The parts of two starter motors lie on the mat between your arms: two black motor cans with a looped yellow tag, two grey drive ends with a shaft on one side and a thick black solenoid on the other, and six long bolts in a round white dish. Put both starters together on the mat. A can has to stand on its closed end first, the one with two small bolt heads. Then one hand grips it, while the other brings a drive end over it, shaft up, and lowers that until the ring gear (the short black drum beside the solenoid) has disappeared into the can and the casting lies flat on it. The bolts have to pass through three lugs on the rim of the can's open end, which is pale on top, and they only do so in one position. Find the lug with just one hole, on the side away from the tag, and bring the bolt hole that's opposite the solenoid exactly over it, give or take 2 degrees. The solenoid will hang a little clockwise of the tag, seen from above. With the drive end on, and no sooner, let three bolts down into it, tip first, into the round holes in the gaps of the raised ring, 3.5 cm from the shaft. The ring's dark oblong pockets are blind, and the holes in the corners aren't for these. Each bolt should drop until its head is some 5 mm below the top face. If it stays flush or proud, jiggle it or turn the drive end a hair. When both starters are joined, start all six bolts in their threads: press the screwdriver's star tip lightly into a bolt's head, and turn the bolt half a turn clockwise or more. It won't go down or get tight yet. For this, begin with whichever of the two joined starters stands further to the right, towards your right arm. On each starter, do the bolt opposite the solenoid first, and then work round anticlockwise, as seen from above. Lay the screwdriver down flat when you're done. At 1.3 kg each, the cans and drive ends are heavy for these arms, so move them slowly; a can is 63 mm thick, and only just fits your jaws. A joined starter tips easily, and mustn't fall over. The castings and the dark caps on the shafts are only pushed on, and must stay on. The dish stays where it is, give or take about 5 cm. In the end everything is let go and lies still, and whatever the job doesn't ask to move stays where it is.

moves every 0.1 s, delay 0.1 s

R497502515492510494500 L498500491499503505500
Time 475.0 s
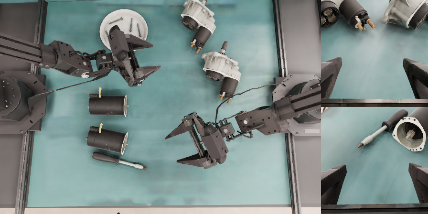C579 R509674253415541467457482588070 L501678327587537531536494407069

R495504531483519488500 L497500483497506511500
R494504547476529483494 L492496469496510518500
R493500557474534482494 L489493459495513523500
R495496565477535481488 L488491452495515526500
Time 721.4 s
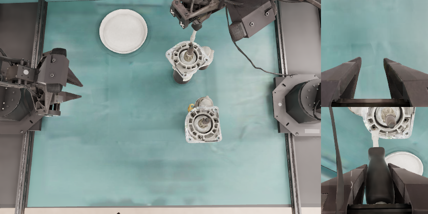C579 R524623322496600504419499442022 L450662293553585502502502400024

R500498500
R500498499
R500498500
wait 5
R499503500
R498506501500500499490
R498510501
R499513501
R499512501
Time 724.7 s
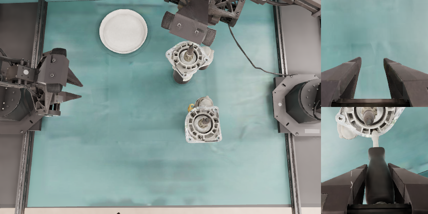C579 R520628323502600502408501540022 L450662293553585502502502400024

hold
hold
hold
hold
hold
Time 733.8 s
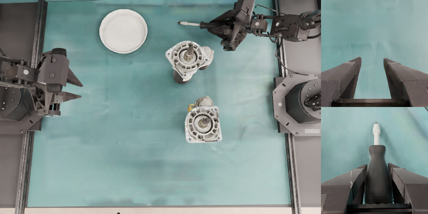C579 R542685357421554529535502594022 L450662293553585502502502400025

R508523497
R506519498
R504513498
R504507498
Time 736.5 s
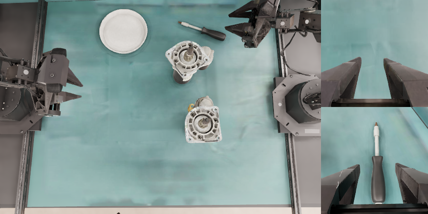C579 R552668352422556528535502594039 L450662293553585502502502400025

R499497502
R499497502
R500498502
R499498501
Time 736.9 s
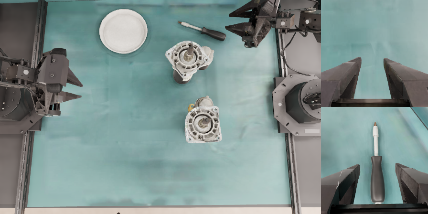C579 R552668353422556528535502593039 L450662293553585502502502400025

hold
hold
hold
hold
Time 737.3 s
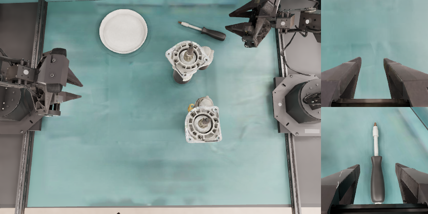C579 R552668353422556528536502593039 L450662293553585502502502400025

hold
hold
hold
hold
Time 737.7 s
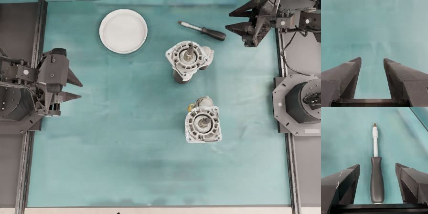C579 R552668353422555529536502593039 L450662293553585502502502400025

hold
hold
hold
hold
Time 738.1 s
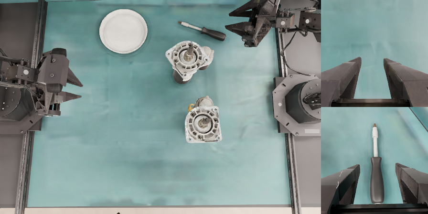C579 R552667353422555529536502593039 L450662293553585502502502400025

done
